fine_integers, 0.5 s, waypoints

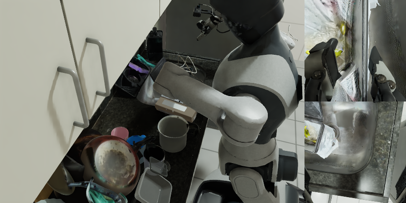R 318 -474 240, 65 14 -74, 21 -98 0, 121. L 318 -254 6, 3 -64 -77, -99 8 -11, 39. Camera 39 899 1034, 27 -68 -68, -93 -36 -1
31810,-47444,23956,-28527,-2976,-10934,12060,31774,-25431,647,17313,-19620,7355,3884

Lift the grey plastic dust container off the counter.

31942,-46316,23558,-28652,-2948,-10585,9956,31781,-21632,5900,17356,-19608,7367,4001
